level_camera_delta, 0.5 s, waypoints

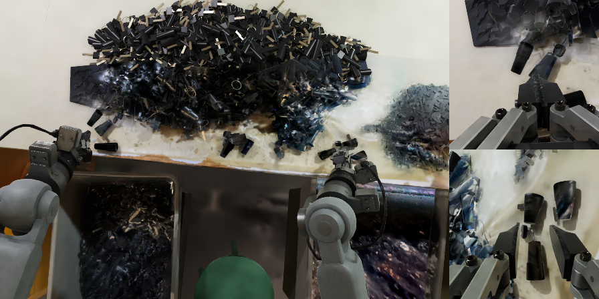R 330 887 115, 39 76 52, 33 41 -85, 32. L -345 867 165, 2 81 58, 98 10 -18, 0. Camera 947, 1 99 14, 100 -1 0

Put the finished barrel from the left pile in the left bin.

R513520516500500500499 L506520508501522506528
